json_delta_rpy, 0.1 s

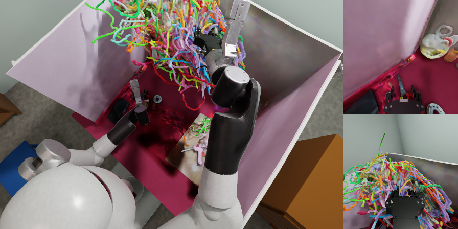R 645 81 613, 62 68 -40, 64 -73 -25, 29. L 464 326 31, 43 64 -64, 83 -56 0, 63. Camera 276 -105 1118, 19 17 -97, 66 -75 0

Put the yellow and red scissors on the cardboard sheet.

{"right": {"grip": 0.00}, "left": {"position": {"x": 0.7, "y": 1.1, "z": -3.3}, "grip": 0.91}}
